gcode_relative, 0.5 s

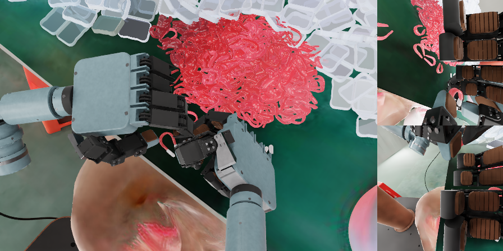R 442 -11 72, -60 62 -51, -70 -9 71, 7, tips -70 -82 98, -69 -100 104, -44 -102 97, -14 -82 62, 5 -92 53. L 449 15 89, 26 -36 -89, 78 -46 42, 17, tips -68 82 99, -72 115 108, -45 113 101, -12 82 62, 8 92 53. Camera 287 -141 756, 27 20 -94, 62 -79 1

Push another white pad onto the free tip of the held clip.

T1 G91 G1 X0.8 Y-1.7 Z2.7 A-0.2 B0.0 C0.2 S20.7
T1 M100 (thumb) -0.4 2.3 2.7
T1 M100 (index) -1.6 -3.8 2.5
T1 M100 (middle) -5.2 -14.2 9.5
T2 G91 G1 X-0.2 Y0.4 Z1.1 A0.0 B0.0 C0.0 S15.0
